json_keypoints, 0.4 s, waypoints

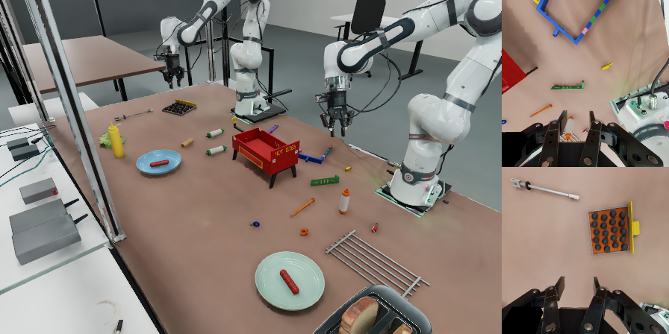R 345 -733 201, 5 5 -100, -97 -24 -6, 51. L 120 233 207, 18 35 -92, -88 47 1, 38. Camera 1126 908 806, -53 -65 -55, -78 63 0
{"right": {"points": [339.4, -738.8, 320.6, 379.4, -724.8, 202.9, 311.0, -741.9, 198.8]}, "left": {"points": [98.6, 190.5, 317.3, 94.4, 246.4, 207.3, 145.7, 219.1, 206.8]}}

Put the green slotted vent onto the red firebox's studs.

{"right": {"points": [236.9, -831.0, 280.5, 270.8, -819.0, 160.8, 205.3, -843.1, 160.2]}, "left": {"points": [95.0, 193.6, 207.5, 91.3, 248.1, 96.8, 142.4, 221.2, 96.9]}}
